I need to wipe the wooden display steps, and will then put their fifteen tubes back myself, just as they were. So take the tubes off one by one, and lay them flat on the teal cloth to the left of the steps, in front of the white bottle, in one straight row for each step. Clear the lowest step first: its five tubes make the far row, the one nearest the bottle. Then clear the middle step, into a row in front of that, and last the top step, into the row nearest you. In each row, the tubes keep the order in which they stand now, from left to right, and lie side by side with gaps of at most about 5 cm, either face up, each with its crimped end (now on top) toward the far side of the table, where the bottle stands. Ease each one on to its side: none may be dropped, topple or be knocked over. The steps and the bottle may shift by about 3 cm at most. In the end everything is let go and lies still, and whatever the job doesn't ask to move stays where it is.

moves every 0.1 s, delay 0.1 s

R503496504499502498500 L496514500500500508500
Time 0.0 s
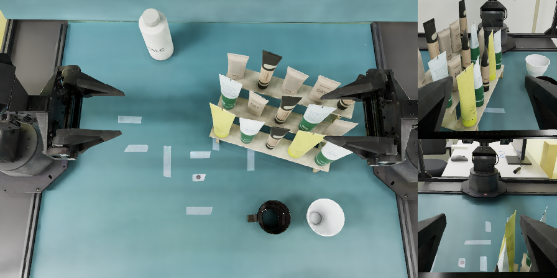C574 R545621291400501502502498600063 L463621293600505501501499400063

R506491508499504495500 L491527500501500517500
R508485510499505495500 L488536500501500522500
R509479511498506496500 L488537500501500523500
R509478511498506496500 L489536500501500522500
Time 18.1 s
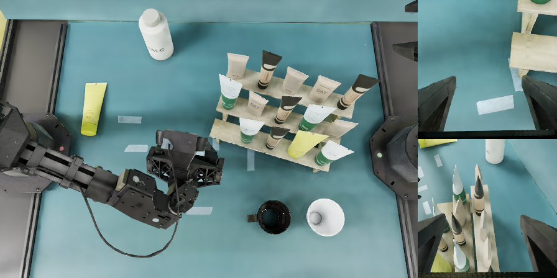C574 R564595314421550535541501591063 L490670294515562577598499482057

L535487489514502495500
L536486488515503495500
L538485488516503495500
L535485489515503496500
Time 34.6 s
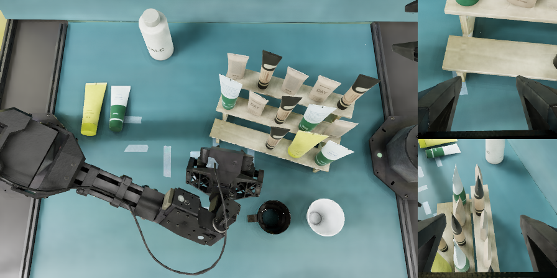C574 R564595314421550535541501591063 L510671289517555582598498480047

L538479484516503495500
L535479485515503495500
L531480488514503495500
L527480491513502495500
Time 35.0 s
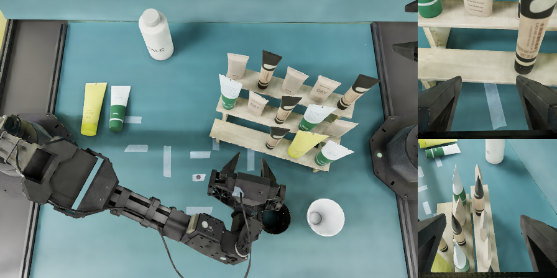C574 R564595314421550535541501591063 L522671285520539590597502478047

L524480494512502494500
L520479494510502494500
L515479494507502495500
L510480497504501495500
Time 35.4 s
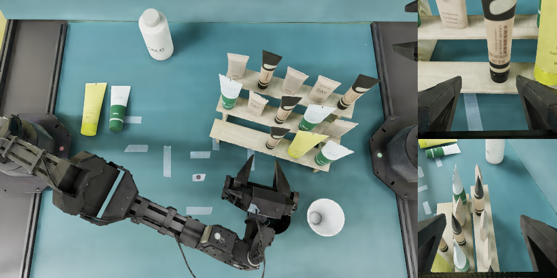C574 R564595314421550535541501591063 L529671284522526594597504476047

L507481500501501495500
L506481503500501496500
L506482505500500496500
L506482507500500496500
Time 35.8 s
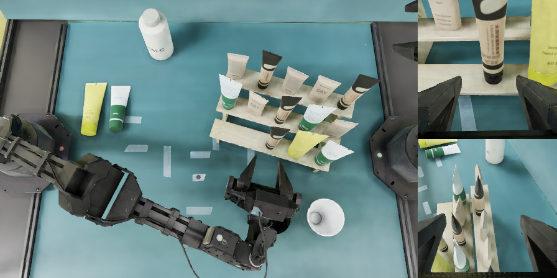C574 R564595314421550535541501591063 L530672285523524594597504476047

L505482506500500496500
L505480503500500495500
L503480500500501496500
L503480499500501496500
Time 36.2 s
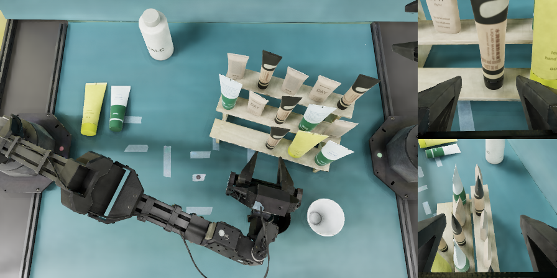C574 R564595314421550535541501591063 L531672287522524594597504476047

L503480499500500496500
L503477499500500495500
L503480499500500496500
L503482499499500496500
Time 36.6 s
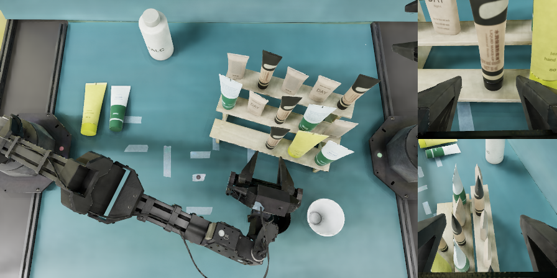C574 R564595314421550535541501591063 L531671287523523595597504476047

L502486499499500497500
L501492499
L500496500
L500499500
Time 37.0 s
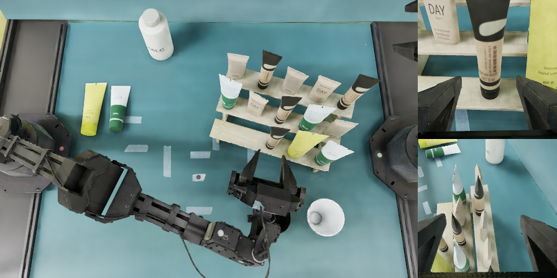C574 R564595314421550535541501591063 L531668287523523594597501476047

hold
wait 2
L501505508
L502509515500499501500
L502510518
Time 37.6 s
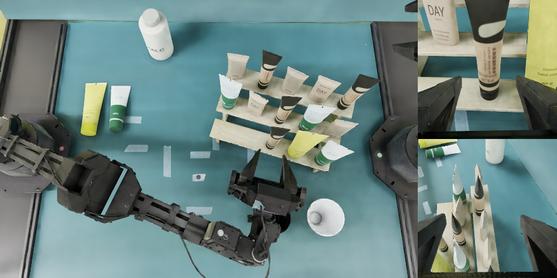C574 R564595314421550535541501591063 L532668287524524594597501476047

L502510520
L502510517
L502509512
L501508509
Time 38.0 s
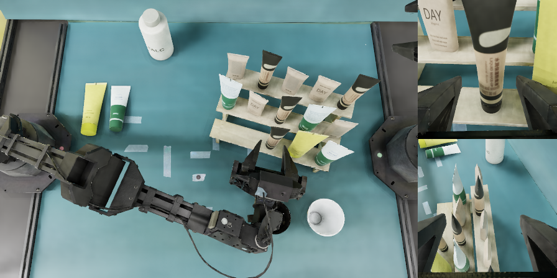C574 R564595314421550535541501591063 L533669293522524594597501477047

L501507508
L502507508
L503507510
L503508510
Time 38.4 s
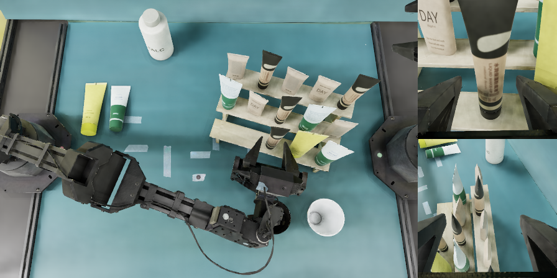C574 R564595314421550535541501591063 L534670295523524594597501476047

L502508507
L501508504
L500508501
L500508501
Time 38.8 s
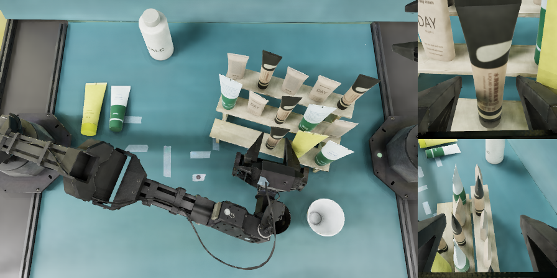C574 R564595314421550535541501591063 L534670297523524594597500477047

L500508501
L500508501
L500508501
L500507501
L500505500
L500502500
hold
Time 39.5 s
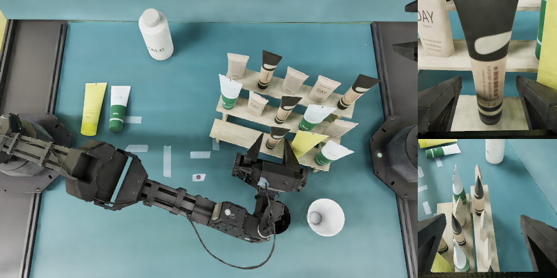C574 R564595314421550535541501591063 L534672297522524595597501477047

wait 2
L500501501
hold
L500500500501500500466
L500501501501500500466
L499501500500500500479
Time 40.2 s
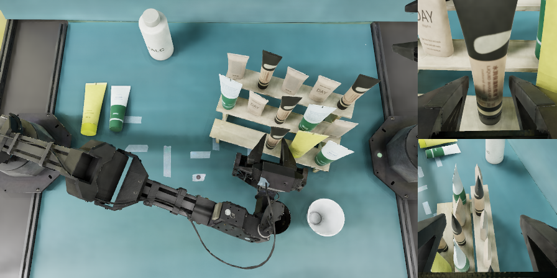C574 R564595314421550535541501591063 L534672297523523595597501476031

L499500500500499500486
L499500500500499500486
L499500500500500500486
L499488497
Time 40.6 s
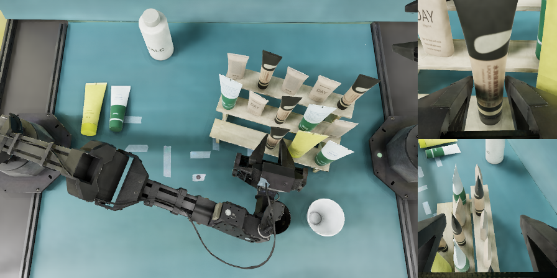C574 R564595314421550535541501591063 L534672297522523595597501477027

L498476494
L498477494
L499480495
L500486495
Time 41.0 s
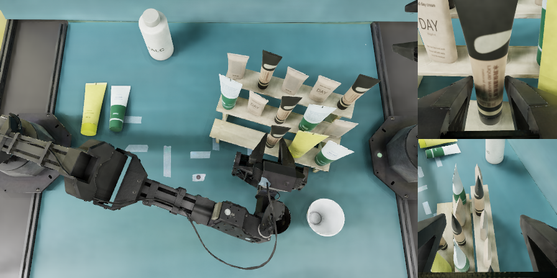C574 R564595314421550535541501591063 L534669297521523595597503477027

L500489495
L500489496
L500489496
L500490496
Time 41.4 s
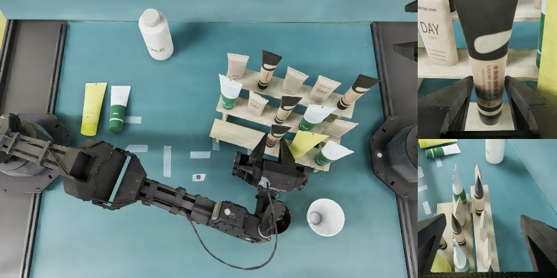C574 R564595314421550535541501591063 L534668297522523595597502477027

L500495497
L500498498
hold
hold
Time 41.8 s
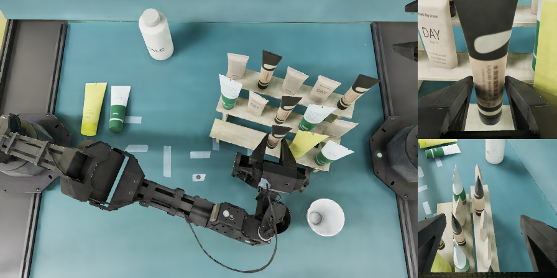C574 R564595314421550535541501591063 L534666296522523595597501477027

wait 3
L487500496494499500490
L474500492489499500490
L465501495483499500490
L461504499480499501490
L471506503485499501490
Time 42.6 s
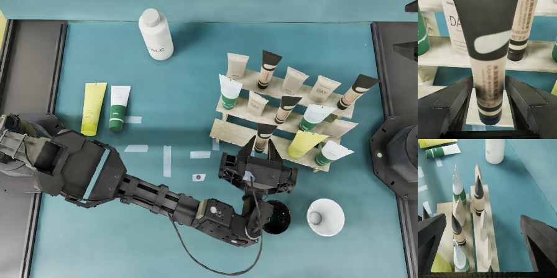C574 R564595314421550535541501591063 L525666294521537591597499478027

L471509507485498502490
L467513510483498502490
L473510511486497501490
L472511513485497501490
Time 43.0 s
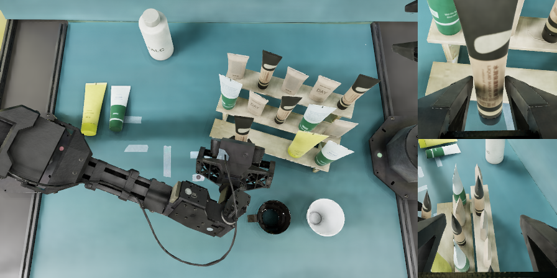C574 R564595314421550535541501591063 L513667296520556581598495479027

L467514513482497502490
L474511511486498502490
L472512512485497502490
L467516512482498503490
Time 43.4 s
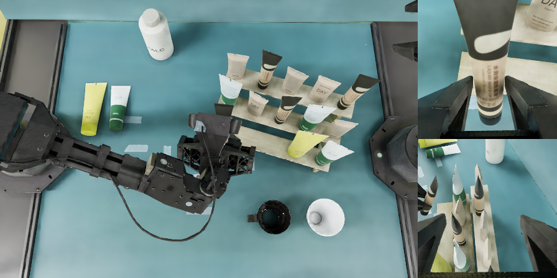C574 R564595314421550535541501591063 L504668299519568571598492481027

L473514510486498503490
L472515512485497503490
L467518512482498503490
L473516510486498502490
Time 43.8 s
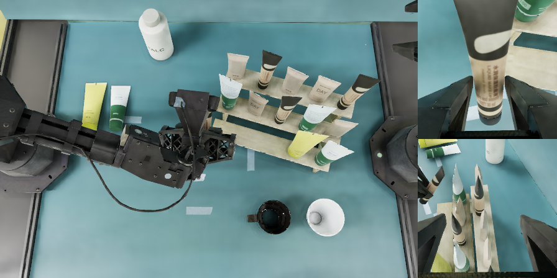C574 R564595314421550535541501591063 L494670302517581556598491484027

L472516513485497503490
L467520512482498504490
L474517510485497503490
L473518512484496503490
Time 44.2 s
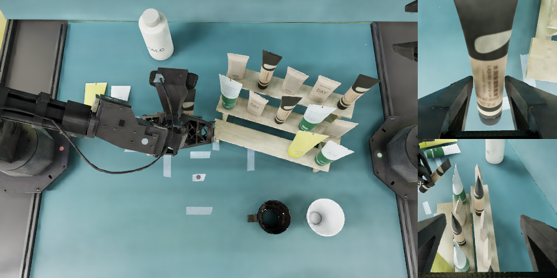C574 R564595314421550535541501591063 L484673306515590540599489487027

L468521510482497504490
L474518509485497503490
L472519511484496503490
L468521510481497503490
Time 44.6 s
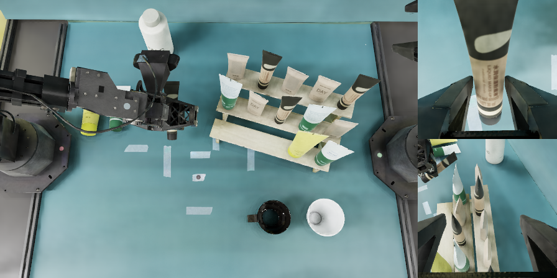C574 R564595314421550535541501591063 L475675310513596524599489489027

L474519509485496503490
L474520511484495503490
L470522508480497504490
L475520509484496504490
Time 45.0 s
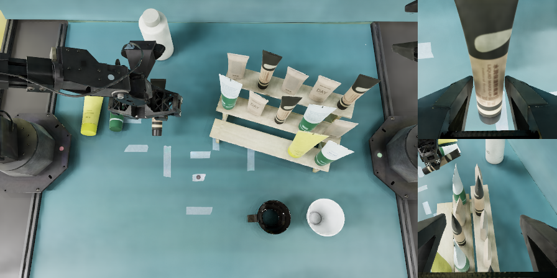C574 R564595314421550535541501591063 L465679313512599505599489491027

L476521509484494503490
L477522505483496503490
L476523507483495504490
L483519505488495504490
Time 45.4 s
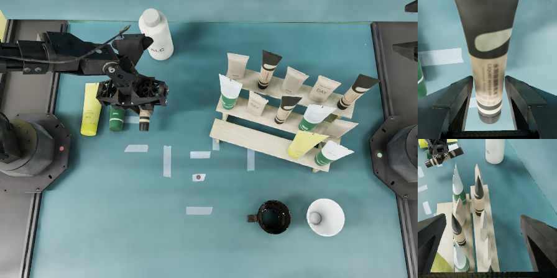C574 R564595314421550535541501591063 L457682317511599489599488494027

L489521500491496504490
L492524498493498504490
L492525499493497504490
L492523500494497504490
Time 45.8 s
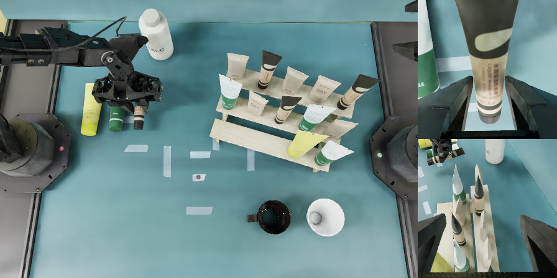C574 R564595314421550535541501591063 L454686319510598481599489496027

L493522500494497504490
L494521499494497503490
L493520499494497503490
L493520499495497504490
